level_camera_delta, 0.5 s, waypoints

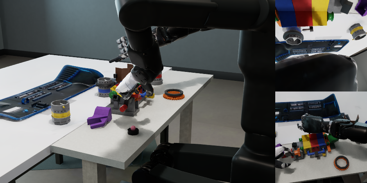R -86 296 1306, -72 69 5, -23 -18 -96, 65, tips -34 76 169, -36 156 179, -33 94 115, -52 95 113, -70 99 108. L 18 376 1152, 44 72 54, -76 -2 65, 40, tips 3 87 165, 5 148 178, 14 99 111, 32 102 111, 50 107 111. Camera 466, 0 30 95, 100 0 0

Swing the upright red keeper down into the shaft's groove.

R500500500500500500505t500501500i500499500 L480463496498499500505t500501500i500499500
